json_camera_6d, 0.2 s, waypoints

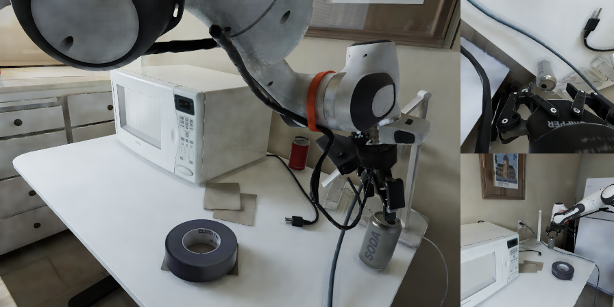R 321 117 639, 24 89 39, -3 -39 92, 87. Camera 479, 7 -92 -39
{"arm": {"position": [0.321, 0.117, 0.639], "rotation": [-0.971, 0.230, 0.062, -0.034, -0.391, 0.920], "gripper": 0.087}}

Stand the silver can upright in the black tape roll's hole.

{"arm": {"position": [0.326, 0.161, 0.650], "rotation": [-0.977, 0.206, 0.056, -0.027, -0.379, 0.925], "gripper": 0.087}}
